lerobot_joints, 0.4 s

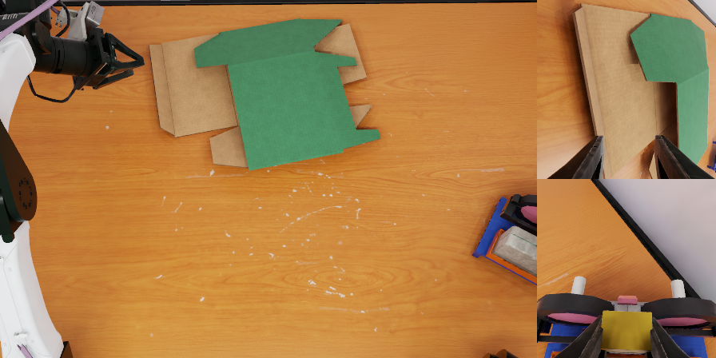R joints -34 33 25 -26 -2 -1, 209 -439 151, 70 -44 -56, -53 -85 0, 26. L joints 7 136 117 -51 46 -11, 536 248 93, 32 -68 -66, 3 -68 73, 34. Camera -7 -6 850, 40 2 -92, 0 -100 -2
{"right_j1.pos": -34.3, "right_j2.pos": 32.7, "right_j3.pos": 25.1, "right_j4.pos": -26.3, "right_j5.pos": -1.6, "right_j6.pos": -1.4, "right_grip.pos": 28, "left_j1.pos": 7.3, "left_j2.pos": 135.8, "left_j3.pos": 116.7, "left_j4.pos": -50.9, "left_j5.pos": 46.4, "left_j6.pos": -11.4, "left_grip.pos": 36}

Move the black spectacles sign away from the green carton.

{"right_j1.pos": -34.9, "right_j2.pos": 32.2, "right_j3.pos": 23.6, "right_j4.pos": -25.8, "right_j5.pos": -1.0, "right_j6.pos": -0.7, "right_grip.pos": 17, "left_j1.pos": 8.4, "left_j2.pos": 139.5, "left_j3.pos": 121.8, "left_j4.pos": -52.3, "left_j5.pos": 41.7, "left_j6.pos": -14.9, "left_grip.pos": 36}
